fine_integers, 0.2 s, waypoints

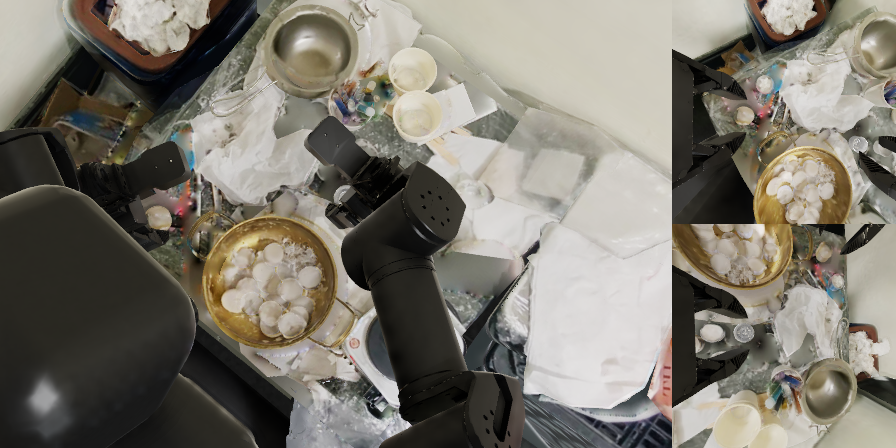R 397 20 41, 0 35 -94, 100 0 0, 54. L 195 215 41, 21 -12 -97, -49 -87 0, 58. Camera 133 -174 1351, 16 14 -98, 64 -77 0
39741,1988,4115,-20200,-20271,-3689,5378,19524,21510,4072,29594,-7804,3679,5751

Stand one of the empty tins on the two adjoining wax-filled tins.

39704,2061,2697,-20200,-20271,-3689,5481,19496,21520,4071,29598,-7809,3668,5658
